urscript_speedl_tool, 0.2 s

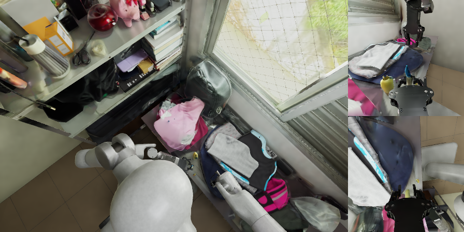R 238 1029 -48, 0 100 0, -84 1 -55, 36. L 105 1086 23, 93 20 -30, -31 0 -95, 17. Camera 1201, 0 95 31, 100 0 0

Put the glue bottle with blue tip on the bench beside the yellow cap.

speedl(in_tool([0.000, 0.000, 0.000, 0.00, 0.00, 0.00]), a=5) # right
rq_move(123) # right
speedl(in_tool([-0.070, 0.049, 0.037, -0.08, -0.03, 0.04]), a=5) # left
rq_move(255) # left
